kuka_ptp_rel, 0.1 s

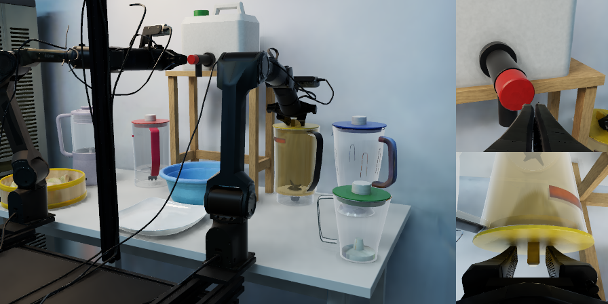R joints 3 98 -82 -2 27 1, 502 -256 251, 77 6 -63, -8 100 0, 36. L joints -61 76 -69 -85 -41 84, 311 17 436, 94 -34 0, -34 -94 0, 0. Camera -817 -725 421, 87 46 -18, 47 -88 -1

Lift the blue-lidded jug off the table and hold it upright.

R: PTP_REL {A1 -0.08, A2 -0.45, A3 -0.44, A4 0.20, A5 0.86, A6 -0.24}
R: GRIP(36.9)
